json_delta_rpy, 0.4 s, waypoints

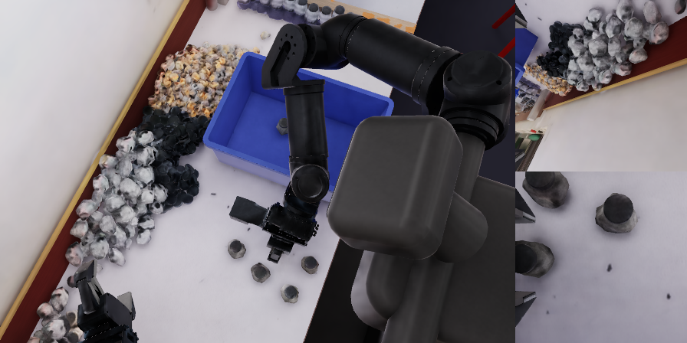R 210 -42 49, 7 1 -100, -1 -100 -1, 67. L 472 184 303, 50 -72 -48, 49 -23 84, 105. Camera 166 212 1195, 13 -33 -93, -93 -37 0

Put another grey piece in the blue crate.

{"right": {"position": {"x": -1.9, "y": -0.7, "z": -26.0}, "rotation": {"roll": -0.1, "pitch": 0.6, "yaw": 0.4}, "grip": 0.25}, "left": {"position": {"x": -0.6, "y": 0.7, "z": 0.4}, "rotation": {"roll": 0.0, "pitch": -0.3, "yaw": -0.3}}}
